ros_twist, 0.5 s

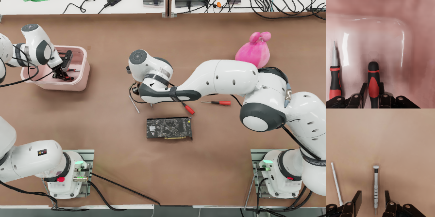R 380 132 69, 0 -1 -100, 36 -93 1, 39. L 497 622 34, -17 1 -99, -98 8 17, 20. Camera -44 38 1051, 32 1 -95, 0 -100 -1

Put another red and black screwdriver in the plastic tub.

right_twist: {linear: {x: -0.016, y: -0.013, z: -0.076}, angular: {x: 0.00, y: 0.00, z: 0.00}}
right_gripper: {position: 0.039}
left_twist: {linear: {x: 0.000, y: 0.000, z: 0.001}, angular: {x: 0.00, y: 0.00, z: 0.00}}
left_gripper: {position: 0.003}
